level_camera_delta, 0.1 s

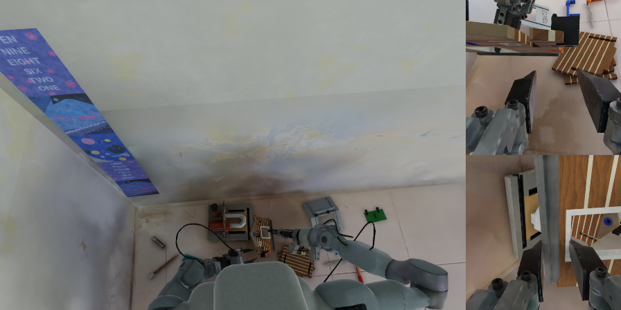R 168 1408 255, -75 61 25, -65 -75 -10, 23. L 81 1363 145, 84 46 28, 23 17 -96, 36. Camera 1572, -1 91 41, 100 1 0

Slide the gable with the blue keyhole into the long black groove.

R480491488504492508477 L500500500500500500499
